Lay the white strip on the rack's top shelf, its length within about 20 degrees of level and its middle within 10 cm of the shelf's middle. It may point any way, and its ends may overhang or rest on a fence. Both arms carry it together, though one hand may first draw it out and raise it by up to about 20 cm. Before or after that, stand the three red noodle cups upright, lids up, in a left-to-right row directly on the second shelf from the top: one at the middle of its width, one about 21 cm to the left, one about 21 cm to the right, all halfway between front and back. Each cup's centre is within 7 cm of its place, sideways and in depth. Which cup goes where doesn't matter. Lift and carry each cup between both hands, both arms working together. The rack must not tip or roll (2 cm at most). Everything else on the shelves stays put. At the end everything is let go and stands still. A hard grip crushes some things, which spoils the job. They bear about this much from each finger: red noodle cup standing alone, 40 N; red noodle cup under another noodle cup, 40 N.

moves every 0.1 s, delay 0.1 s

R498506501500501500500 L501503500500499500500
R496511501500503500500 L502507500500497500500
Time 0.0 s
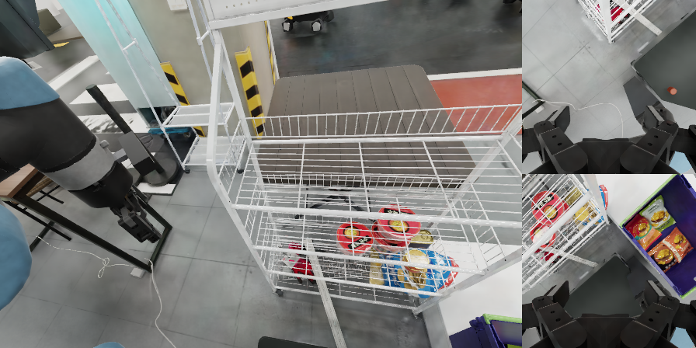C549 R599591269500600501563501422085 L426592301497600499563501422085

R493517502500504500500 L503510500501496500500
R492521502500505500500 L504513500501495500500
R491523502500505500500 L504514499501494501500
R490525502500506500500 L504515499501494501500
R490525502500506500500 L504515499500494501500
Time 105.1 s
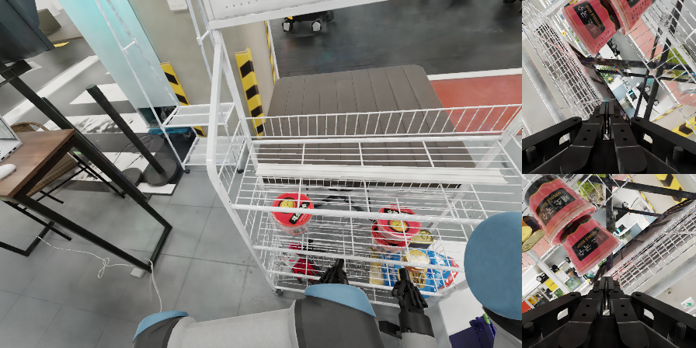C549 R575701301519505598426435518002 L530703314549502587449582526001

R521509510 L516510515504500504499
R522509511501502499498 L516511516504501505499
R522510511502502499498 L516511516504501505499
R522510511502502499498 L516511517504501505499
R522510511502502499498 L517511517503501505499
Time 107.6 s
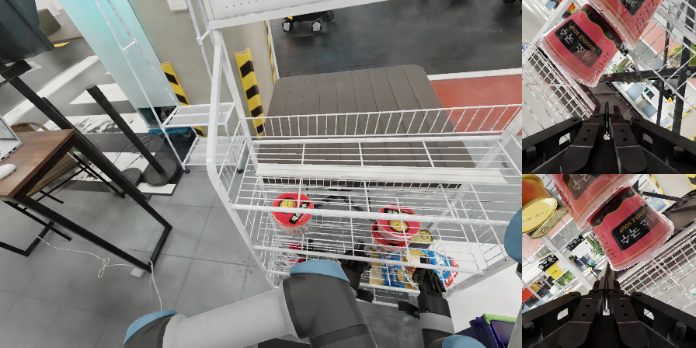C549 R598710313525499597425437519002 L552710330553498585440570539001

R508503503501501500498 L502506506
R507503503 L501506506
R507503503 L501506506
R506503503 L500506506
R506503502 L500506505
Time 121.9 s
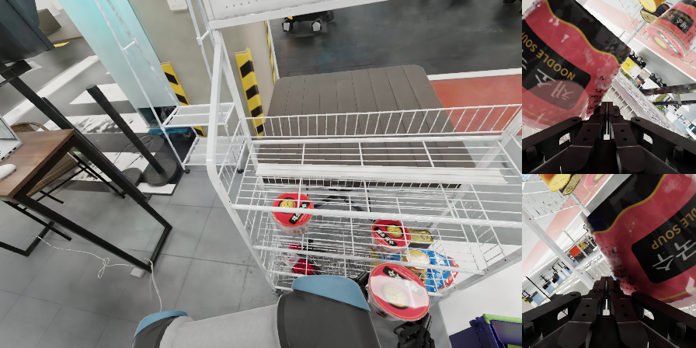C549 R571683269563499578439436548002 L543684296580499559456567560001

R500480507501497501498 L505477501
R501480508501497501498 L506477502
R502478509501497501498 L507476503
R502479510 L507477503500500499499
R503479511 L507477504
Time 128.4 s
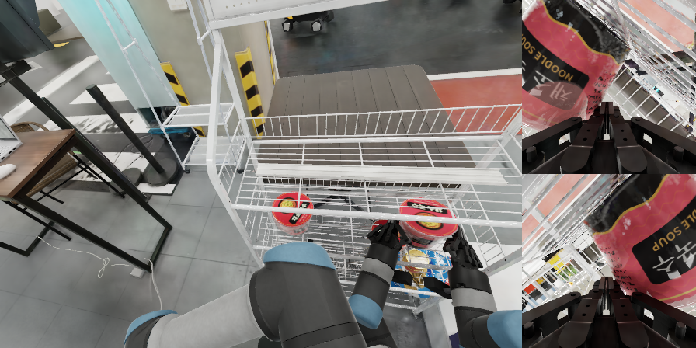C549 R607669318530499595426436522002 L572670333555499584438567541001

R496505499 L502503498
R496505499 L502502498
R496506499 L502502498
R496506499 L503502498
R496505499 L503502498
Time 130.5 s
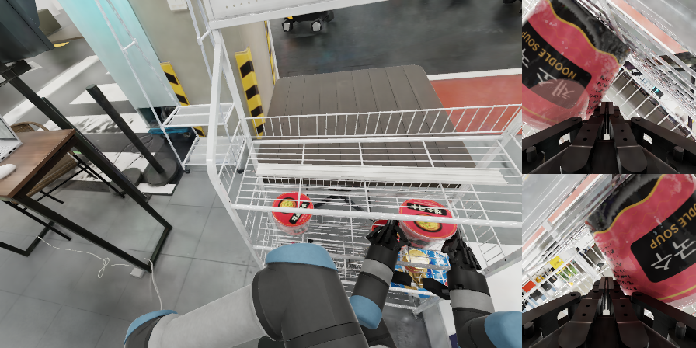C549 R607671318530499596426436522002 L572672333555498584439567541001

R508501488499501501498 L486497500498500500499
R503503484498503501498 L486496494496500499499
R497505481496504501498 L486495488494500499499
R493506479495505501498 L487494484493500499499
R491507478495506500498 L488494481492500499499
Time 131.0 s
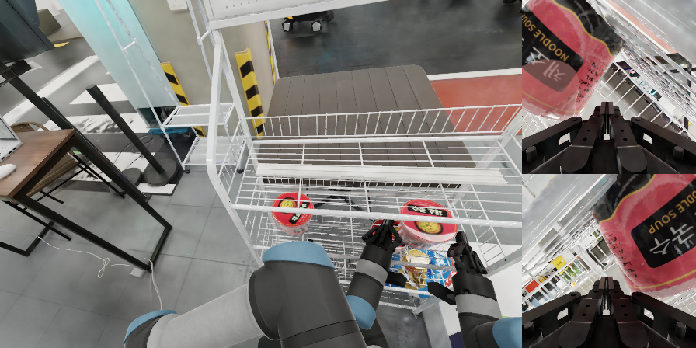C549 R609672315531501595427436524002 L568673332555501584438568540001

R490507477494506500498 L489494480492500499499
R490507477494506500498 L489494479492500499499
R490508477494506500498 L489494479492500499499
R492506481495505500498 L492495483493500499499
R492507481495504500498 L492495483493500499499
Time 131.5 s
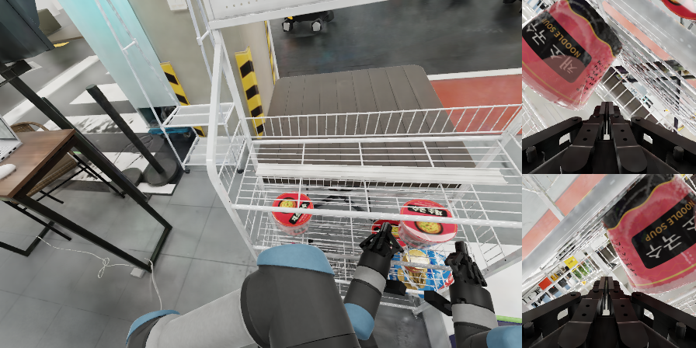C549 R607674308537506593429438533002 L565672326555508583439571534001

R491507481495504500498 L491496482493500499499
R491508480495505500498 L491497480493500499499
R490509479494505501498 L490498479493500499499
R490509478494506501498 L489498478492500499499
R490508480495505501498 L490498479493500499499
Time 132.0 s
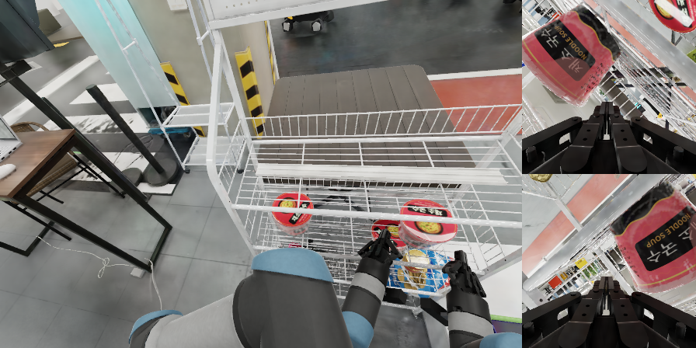C549 R604676303542511590431439539002 L562672321555514582439574528001

R491509480495505500498 L490499479493500499499
R491509481495504500498 L491500479493500498499
R491510481494504500498 L491501478493501498499
R491511481494504500498 L491502478493501498499
R492509484495503500498 L492501481494500498499
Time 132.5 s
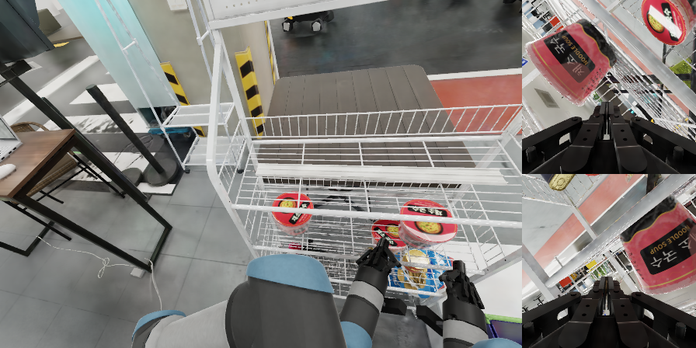C549 R602679298546516587433441546002 L559674315555520581439576523001

R492509485495503500498 L492502481494500498499
R493510486495503500498 L493504481494500498499
R493510486495503500498 L493505480494500497499
R494510488495502500498 L494505482495500497499
R494511489495502500498 L494507482496500497499
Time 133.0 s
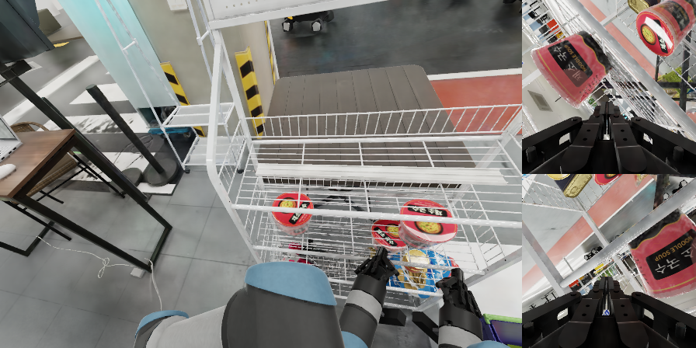C549 R600682293549520585435444551002 L556676309555524580440578518001

R495512491495501500498 L495508482496500497499
R495513492495501500498 L495510482496500497499
R496512493496500500498 L495511484496500497499
R496512495496500499498 L495514484496500497499
R497513496496500499498 L495516485496500496499
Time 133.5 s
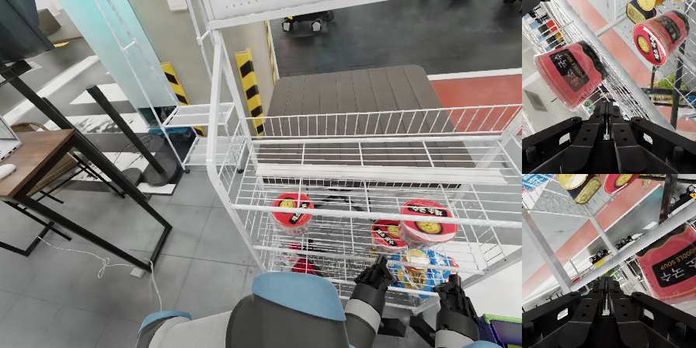C549 R599685291551524583436446555002 L555679304556526579443581514001

R497514496496499499498 L495517486496500496499
R497513497497499499498 L496517487496500496499
R497514498497499500498 L496519489496500496499
R497515499497499500498 L496520490496500496499
R497516499497498500498 L496521491496499496499
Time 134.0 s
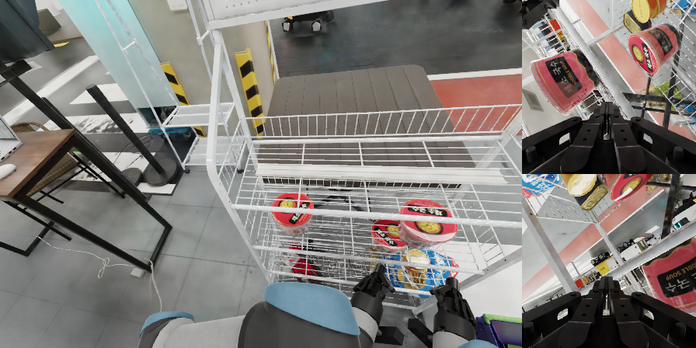C549 R598689290550527582435449556002 L554684300557527578446583511001

R498514499497498499498 L496518493497499497499
R498514501497497499498 L497519495496499497499
R499515502498497499498 L497520498496499496499
R499517502498497499498 L497522499496500496499
R499515502498497500498 L498519500496500496499
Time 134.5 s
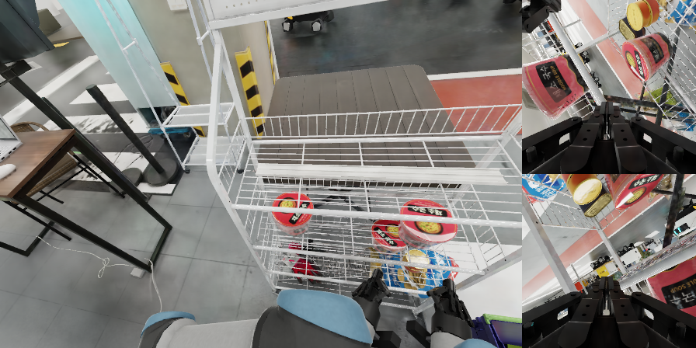C549 R598693290549529582434451556002 L553690299557528577448585507001

R500515502498497500498 L499519503496500496499
R500515503498497500498 L499519505496500496499
R500516504499496499498 L499520508496499496499
R501517504499496499498 L499521509496499496499
R501517505499496499498 L499521510496499496499
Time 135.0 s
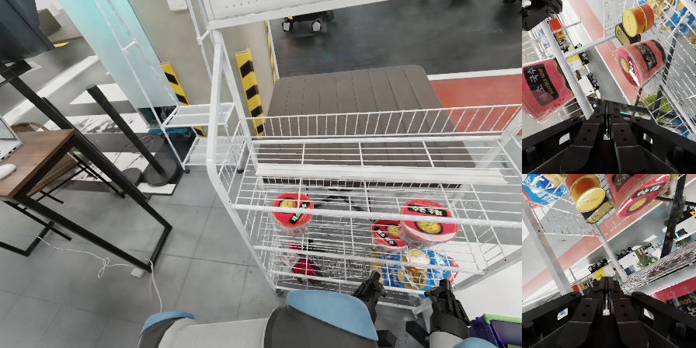C549 R598698291547530583432452555002 L552696299558529576452587504001

R501517505499496499498 L499521511496499496499
R500517506498496499498 L499521512496499496499
R500516506498496499498 L500521513496499496499
R501516507499496499498 L500521514495499496499
R501516508499496499498 L500521515495499496499
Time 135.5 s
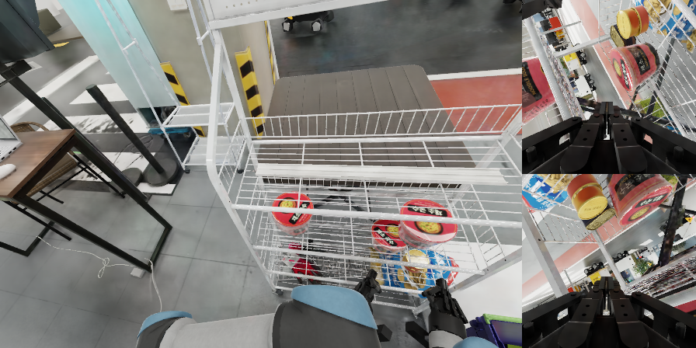C549 R598703293544530585429453553002 L552702302559530575455589500001

R501516508499496499498 L500521515495499496499
R501514508499497500498 L500518514496499497499
R501513508499497500498 L500517514496499497499
R501513508499497500498 L500517515497499497499
R501513509499497499498 L500517516496499496499
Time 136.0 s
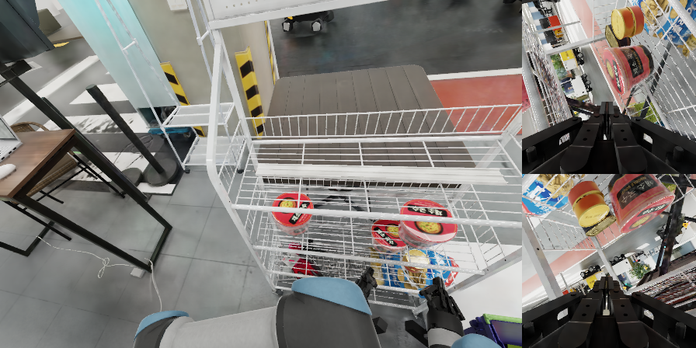C549 R599707295541531586427454551002 L552708306559532574458590495001

R501514509498497499498 L500517517496499496499
R501514510498497499498 L500518517496499496499
R501514510498497499498 L500518518496499496499
R500514510498497499498 L500518518496499496499
R500515510499497499498 L500517518496499496499
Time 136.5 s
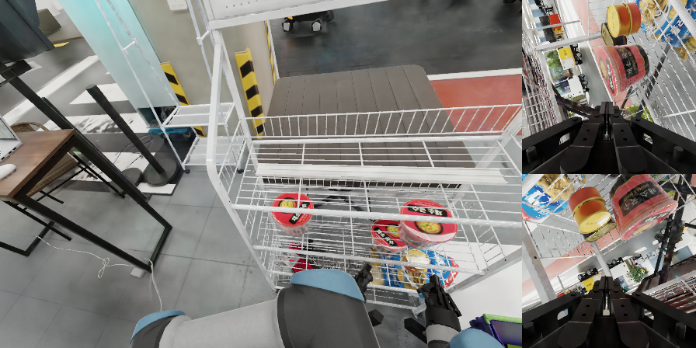C549 R599711298539532586426456550002 L552714311559533574461592491001

R500515510499497499498 L500517519496498496499
R501515510499497499498 L500516519496498496499
R501515510500497499498 L500516519496498496499
R501515510500497499498 L501517519496499496499
R501516510500497499498 L501517519496499496499
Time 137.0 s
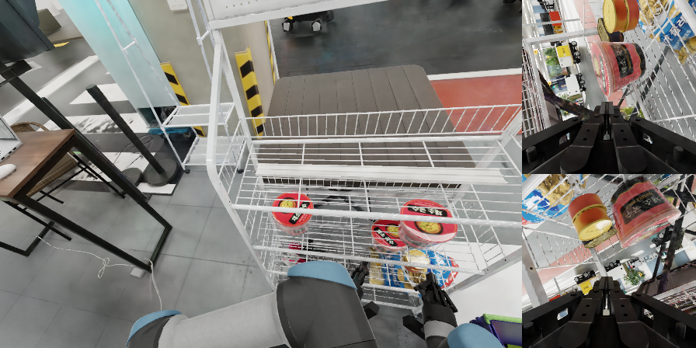C549 R599716301536533587424457548002 L553719316560533573464593487001

R500516510500497499498 L501517520496499496499
R500516510500497499498 L501517520496499496499
R500512508 L500513516497499497499
R500512508 L500513516497499497499
R500513508500498499498 L500513516497498497499
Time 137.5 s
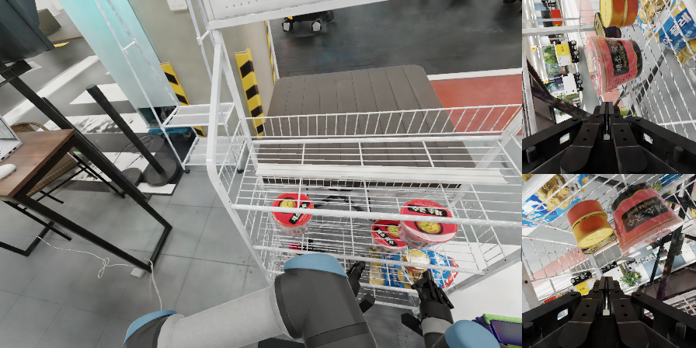C549 R599720303534533588422457546002 L553724321560534572468593483001

R501514509500497499498 L500514517496498497499
R500516509501497498498 L501515518496498497499
R500516509501497498498 L501516519496498497499
R500516509501497498498 L501515518496499497499
R500515509501497498498 L500515517496499497499
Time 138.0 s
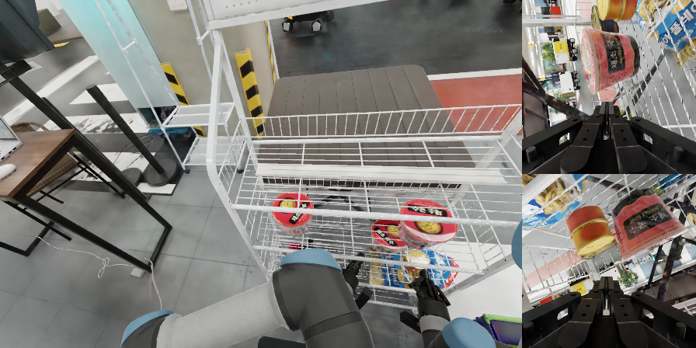C549 R599724306533532589420458544002 L553728326560535572471593479001

R501514508501497499498 L500513516496499497499
R501512507 L500512515496499497499
R501510506 L500510513497499497499
R500509506500498499498 L500509512498499498499
R500509505 L500508511498499498499
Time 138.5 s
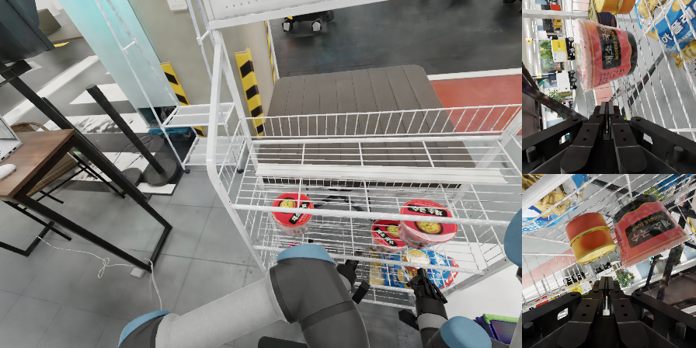C549 R600728308531531590419459542002 L554732330560536571474593475001

R500508505 L500508510
R500508504501498499498 L500507509498499498499
R500507504 L500507509
R500507504 L500506508
R500506503 L500505507498499498499
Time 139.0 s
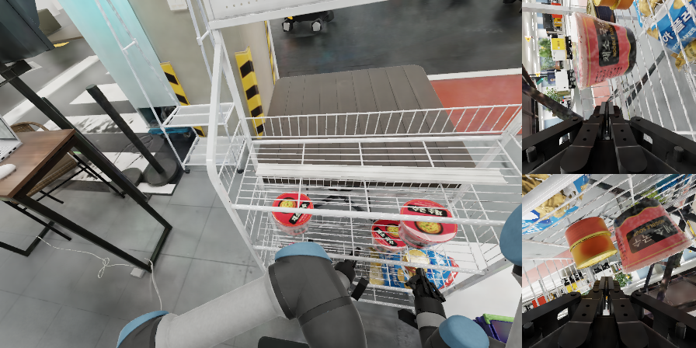C549 R600731309530530591418459540002 L554734333560536571476593474001

R500505503 L500505507
R500505503500499499498 L500504506
R500504503 L499504506
R500504503 L499503505
R500504502 L499503505
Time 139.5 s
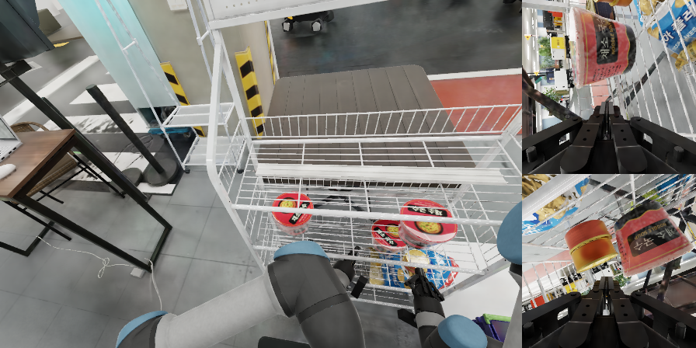C549 R600732310529529591417460540002 L554736335561536571477593472001

R500504502501499499498 L500503505499500499499
R499503502 L500503505
R499503502 L500503505
R500503502 L500503505499499499499
R500503502 L499503504
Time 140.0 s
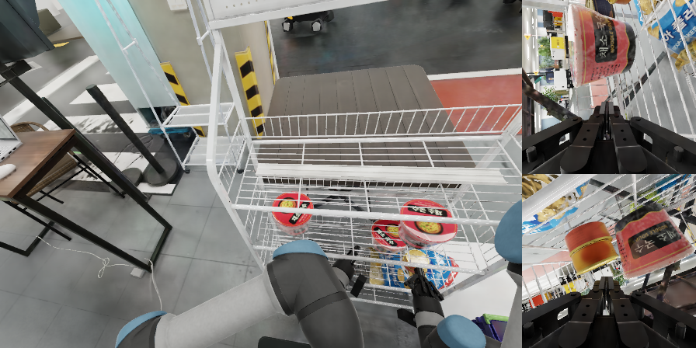C549 R600733311529529591417460539002 L554737336561536571477593471001

R500503502 L499503504
R499503502 L499502504499499499499
R499503502500499500498 L499502505
R499503502 L499502504
R499502501 L499502504
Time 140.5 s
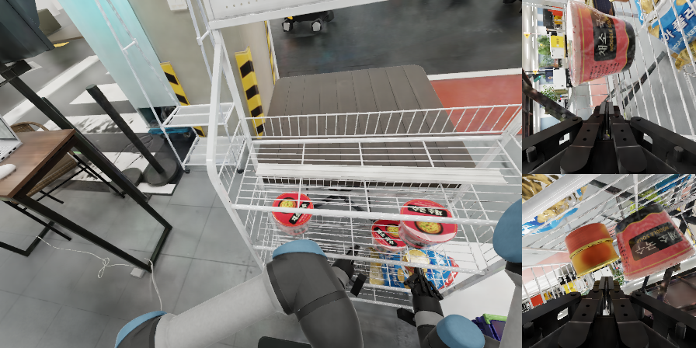C549 R600734311529528591417460539002 L554738337560536571478593471001

L500501503
L500501502
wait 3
R502500506 L503500505
R504500512 L507500510
R505500517 L511500513
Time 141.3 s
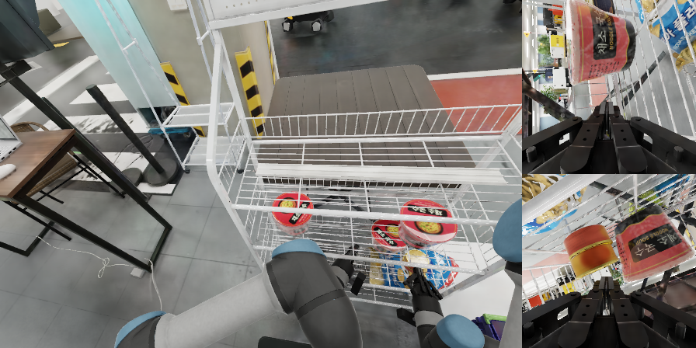C549 R600735312528529592417460538002 L554738338560536571479593470001

R506500521 L514500516
R506499523 L516500517
R507499524500499501498 L516500518499501500499
R507498525 L517499518
R507498525 L517499519
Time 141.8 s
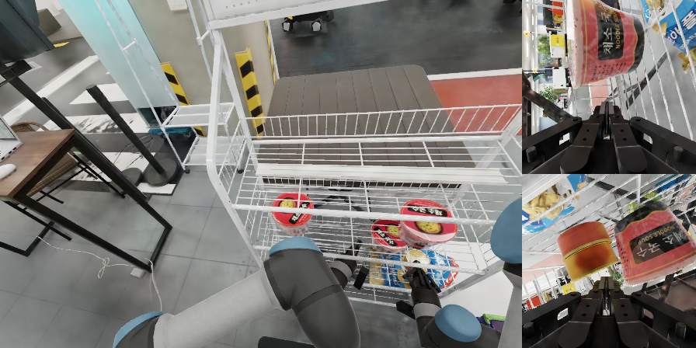C549 R602735317528529592417460538002 L558738342561537571479593470001

R505497520 L513499515
R505497520 L513500514
R504497521 L514500514
R505497523 L515500515
R505497524 L516500516
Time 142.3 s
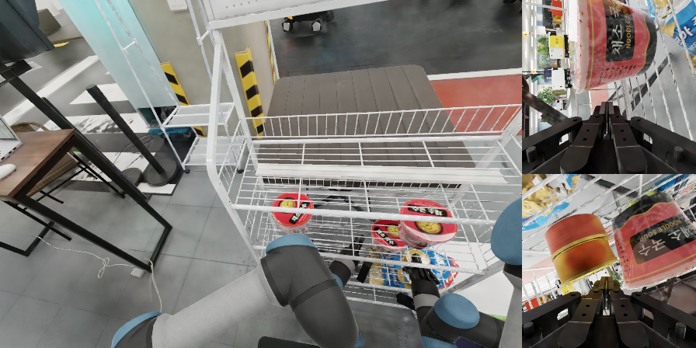C549 R603735323527529592417460537002 L563738347561537570479593469001

R505497524 L517500517
R505497524 L516500516
R505497523 L515500515
R504497517 L511500511
R503497515 L510500509
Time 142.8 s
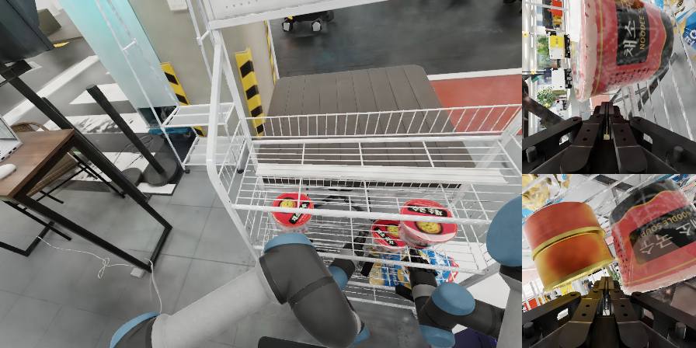C549 R605735330527529592416460537002 L567738352561537570479593469001

R502497513 L509500507
R499497510 L508500504
R497497509 L508500502
R495497507 L507500499
R494497506 L507500498
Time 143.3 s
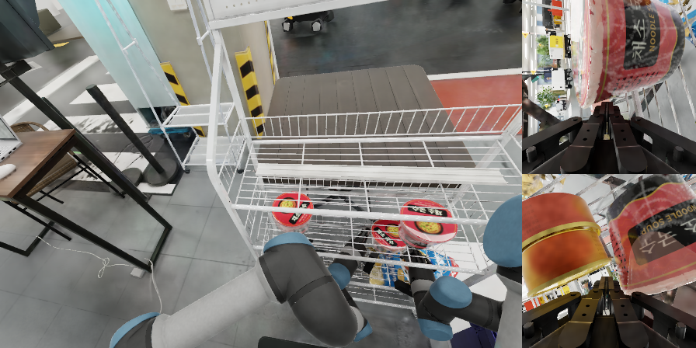C549 R605735333527529592416460537002 L570738354561537570479593469001

R495497505 L506500497
R496497504 L506500496
R497497503 L505500496
R498497502 L504500496
R498495502 L504497497
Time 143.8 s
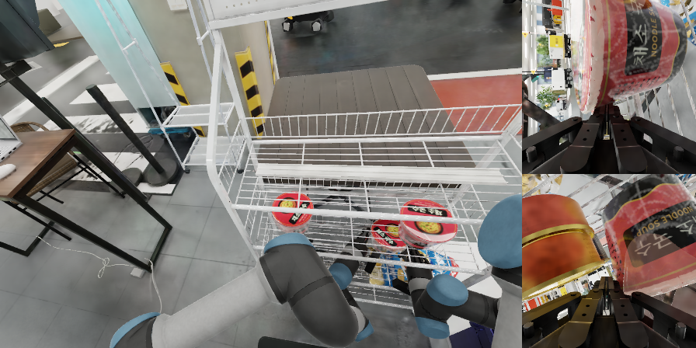C549 R604735334527529592417460538002 L571738354561537570479593469001

R498492502 L503495496
R497489497 L502491492
R496486492 L501487488
R495485487 L501483484
R495486486 L501482484
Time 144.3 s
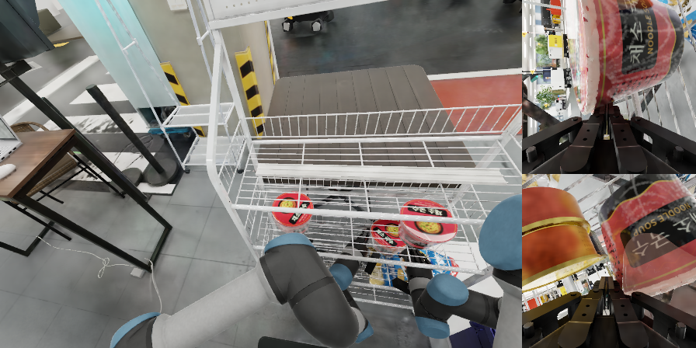C549 R604733334527529592417460538002 L570738353560538570478593469001

R496489489 L502484487
R497492493 L503487490
R498495496 L503490493
R499497498 L504491495
R499498499 L504493497
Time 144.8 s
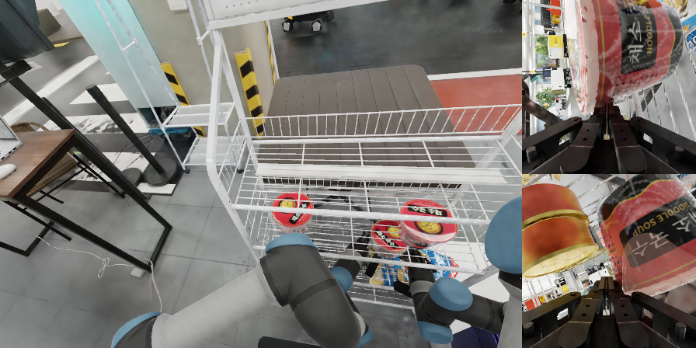C549 R603731331527529592417460538002 L570735350560538570478593469001

R499498499 L504494498
R498498499 L504494498
R498498499 L504495498
R498499499 L504495498
R498499499 L504495498
R498499500 L504495499
R498499500 L504495499
R498499499 L504495499
R498499499 L504495499
R498499499 L504495499
R498499499 L504495499
R495497495 L501494494
R491495491 L497492490
R488493487 L494490486
R485492484 L491489483
